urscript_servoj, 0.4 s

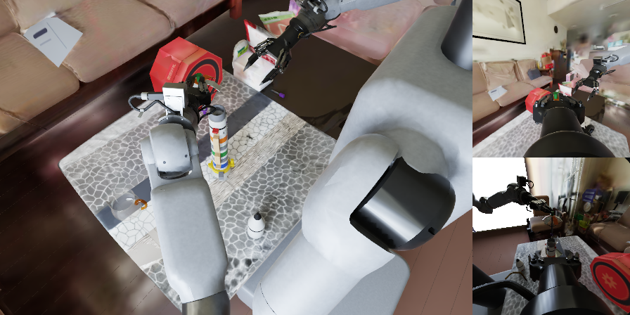R joints 37 10 -91 109 62 -1 -39, 424 -139 404, 25 82 -52, 96 -29 -1, 76. L joints 50 -44 -13 -121 -46 31 24, 478 25 482, 53 -81 -24, -84 -55 1, 15. Camera 28 449 992, 36 -46 -82, -79 -62 0
servoj([0.6502, 0.1740, -1.5808, 1.9057, 1.0865, -0.0241, -0.6783]) # right
rq_move(35) # right
servoj([0.8755, -0.7639, -0.2182, -2.1097, -0.7993, 0.5327, 0.4112]) # left
rq_move(211) # left

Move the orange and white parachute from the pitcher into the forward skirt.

rq_move(34) # right
servoj([0.7835, -0.7800, -0.0987, -2.1361, -0.7960, 0.5646, 0.3841]) # left
rq_move(255) # left
